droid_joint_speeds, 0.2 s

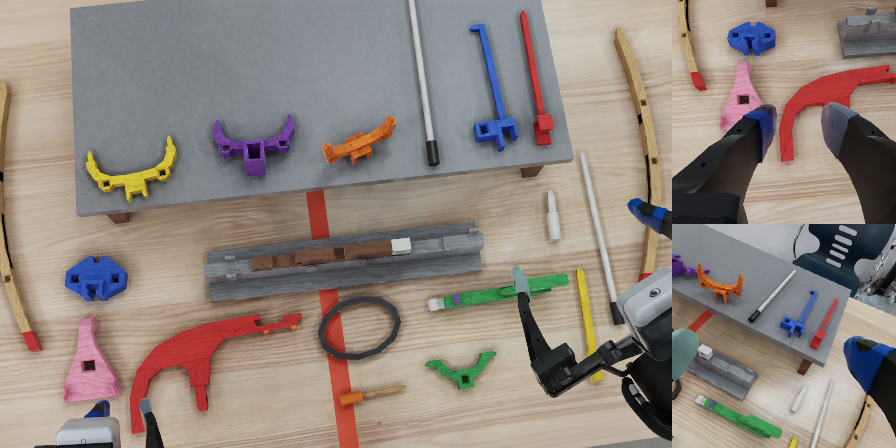R joints -42 31 13 116 15 14 14, 251 -191 228, 90 34 -27, 40 -90 20, 99. L joints 45 -9 -7 103 -7 -6 -4, 178 199 103, 83 -5 -55, -8 -100 -3, 29. Camera 130 14 824, 26 -3 -97, -12 -99 0

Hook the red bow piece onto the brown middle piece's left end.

[0.00, 0.00, 0.00, 0.00, 0.00, 0.00, 0.00, 0.00, -0.05, 0.10, -0.01, -0.34, -0.08, 0.06, -0.04, 0.70]
